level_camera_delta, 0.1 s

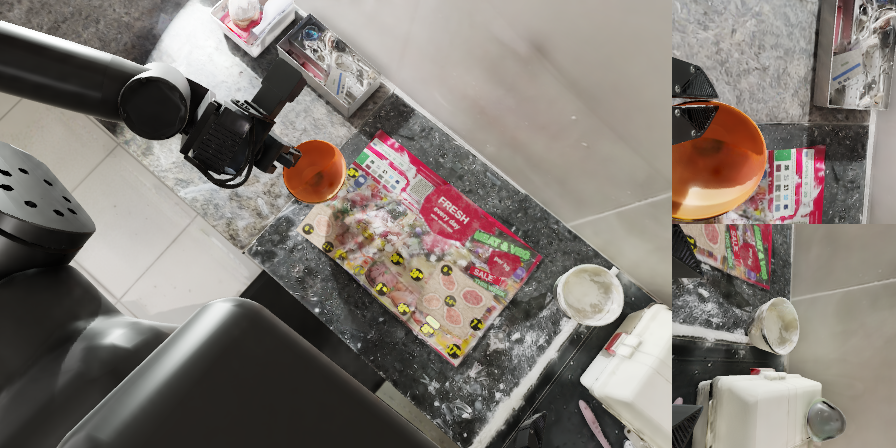R 377 756 -200, 45 56 69, 82 4 -57, 103. L -84 795 268, 27 94 21, 76 -7 -64, 6. Camera 903, 0 99 17, 100 0 0

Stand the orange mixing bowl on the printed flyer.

R500500500500500500500 L563499466499502498494
